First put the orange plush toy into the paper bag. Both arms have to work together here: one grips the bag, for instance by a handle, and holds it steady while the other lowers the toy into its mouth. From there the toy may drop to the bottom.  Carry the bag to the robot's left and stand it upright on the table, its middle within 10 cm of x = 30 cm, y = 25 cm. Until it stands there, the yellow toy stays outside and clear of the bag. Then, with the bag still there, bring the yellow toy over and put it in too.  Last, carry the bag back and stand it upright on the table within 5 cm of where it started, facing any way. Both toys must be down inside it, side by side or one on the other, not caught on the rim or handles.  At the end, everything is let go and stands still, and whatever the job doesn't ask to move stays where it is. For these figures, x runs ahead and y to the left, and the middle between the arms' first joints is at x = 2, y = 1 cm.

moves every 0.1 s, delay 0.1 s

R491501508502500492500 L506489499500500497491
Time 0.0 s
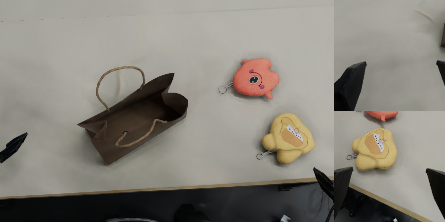C576 R583709279460557572589506545081e571684212 L425714300558548567577495437081e419692227

R483503516504499485500 L511479498500501494491
R470505524506498475500 L522465496499501489486
R464505530507498469500 L528458494499501486490
R458506532507498465490 L535457491499501485486
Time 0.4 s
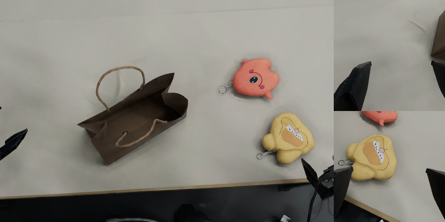C576 R577710285471559575588486545081e569686211 L429707299561543566577489437067e418691226

R457507533508497464490 L538459489499502485491
R459510531507497466489 L542462489499502485486
R463511529507498467494 L544465489498502484490
R471513525506499471492 L543471490498502485486
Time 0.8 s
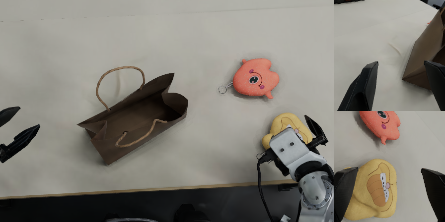C576 R562711297493558581572447544069e569689216 L442693297568532566573476436050e418691227

R476516521504499474494 L542476490498502487491
R481519519503499476493 L538484493497503489490
R483518520504499476500 L535488495497503491494
R488521519504500477500 L530494498497503493500e503502506
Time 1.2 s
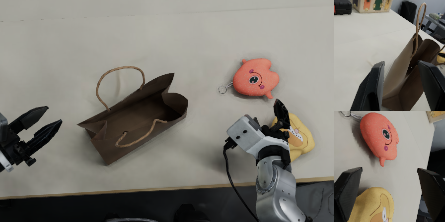C576 R553715306508551586552424540060e570692230 L455683296573520565568465435035e422696233

R491523518503500478500 L528496499498503493500e499499499
R495521515503499481500 L525497503499503493500
R497515515504499483500 L523495506500502492500
R498508509503499489500 L514498504499502495500
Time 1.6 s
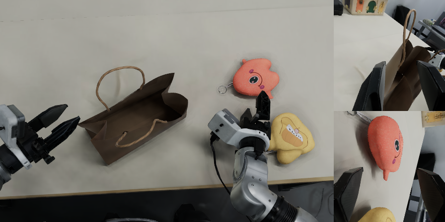C576 R550723312519544588532413537059e566696239 L463682297575516564564460435034e423697235

R496500506503498494500 L508499501499502498500
R497496503502498498500 L504500499
R497494504503499499500 L503500500
R498494504 L503500500
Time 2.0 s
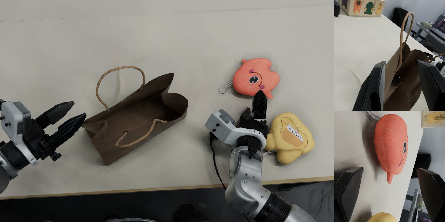C576 R550725313521543588527411537059e564697241 L466682298576515564563458435034e424698237

R498494503 L503500500
R497495503 L502500499
R497497502
R498498501
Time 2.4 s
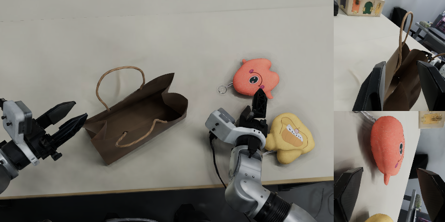C576 R550724314521541589526410535059e564697241 L466682298576515563562458434034e424698237

hold
hold
hold
hold
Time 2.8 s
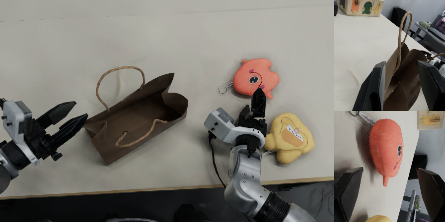C576 R549724314521540589526410535059e564697242 L466682298577514563562457434034e424698238

R502506509 L509501508
R504512519 L519501515
R506511524 L524502520
R506509522498499500500 L524507521
R505506516 L521508518498500500491
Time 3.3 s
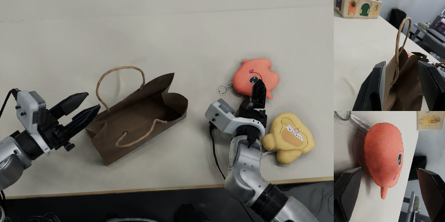C576 R550725320521539590525409533059e563698244 L473681302577513562561458433034e427699243

R503506512 L518507515499500500491
R502504506498500501460 L509505509499499501470
R500503503499500501460 L504503505500499501474
R499502501499500501460 L500501502500499501488
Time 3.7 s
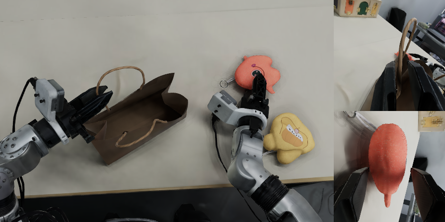C576 R551727324521540589524410535036e562697247 L478683307577514562561457434008e430700247

R500501501499500501474
R500501501499500501480
R500501501500500501480
R501501501500501501480
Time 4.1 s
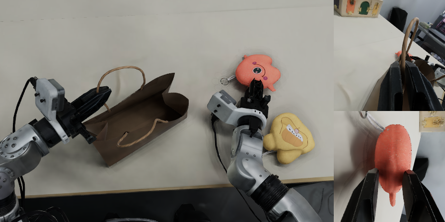C576 R551727324520541589525410536021e562697247 L478683307577515562562457434004e430700247

hold
hold
hold
hold
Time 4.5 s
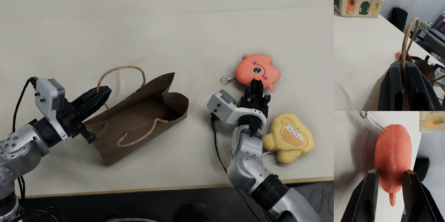C576 R551727325521541589526410535021e562696247 L478683307577515562562457434004e430699248

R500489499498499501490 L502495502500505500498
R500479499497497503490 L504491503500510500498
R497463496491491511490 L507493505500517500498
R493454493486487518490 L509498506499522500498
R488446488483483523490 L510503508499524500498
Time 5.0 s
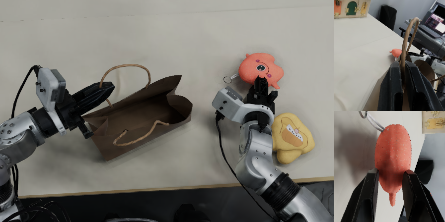C576 R552720323514550586530415544021e566691247 L480680308586513550550458425004e429695253

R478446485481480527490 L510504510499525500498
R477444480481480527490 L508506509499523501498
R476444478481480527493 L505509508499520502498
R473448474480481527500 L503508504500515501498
